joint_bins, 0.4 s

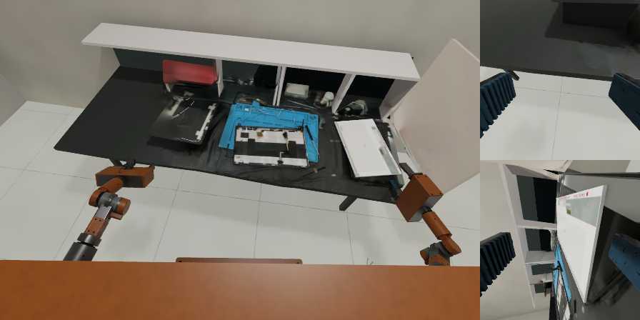R joints 99 -76 -51 -48 104 46 -27, 523 -612 82, 98 5 -21, -20 -6 -98, 88. L joints -83 -87 103 -101 14 44 -19, 548 396 77, 77 1 -64, -1 -100 -3, 88. Torso joints 37. Base. Camera 62 3 838, 57 0 -82, 1 -100 1

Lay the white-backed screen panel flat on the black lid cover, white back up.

137 129 130 142 129 129 118 255 128 128 128 128 128 128 128 255 128 128 128 128
